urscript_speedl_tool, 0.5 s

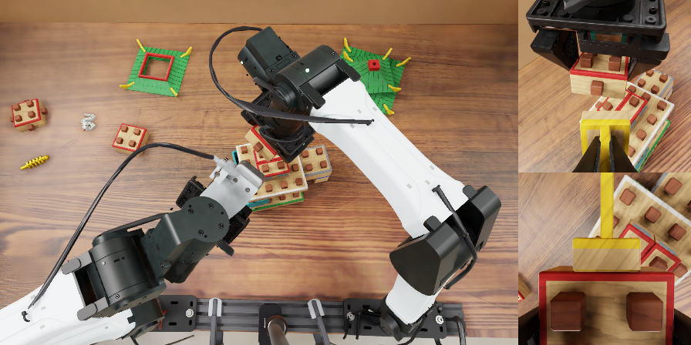R 16 619 312, -18 97 17, 68 25 -69, 63. L -39 565 207, 42 48 77, 78 25 -58, 5. Camera 837, -1 93 36, 100 1 0

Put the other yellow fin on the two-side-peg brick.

speedl(in_tool([0.000, 0.000, 0.000, 0.00, 0.00, 0.00]), a=5) # right
rq_move(194) # right
speedl(in_tool([-0.003, -0.001, 0.032, -0.02, 0.02, 0.01]), a=5) # left
rq_move(255) # left
